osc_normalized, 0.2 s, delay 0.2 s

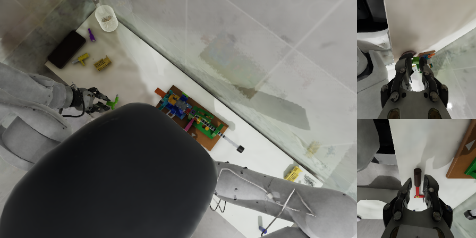R 179 -83 49, 1 7 -100, 100 8 1, 29. L 158 316 74, 46 -42 -78, 87 37 31, 15. Camera 156 -38 994, 14 12 -98, 65 -76 0

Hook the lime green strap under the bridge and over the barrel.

[0.000, 0.000, 0.000, 0.000, 0.000, 0.000, 0.51, 0.089, -0.106, 0.142, 0.080, -0.347, -0.241, 1.00]
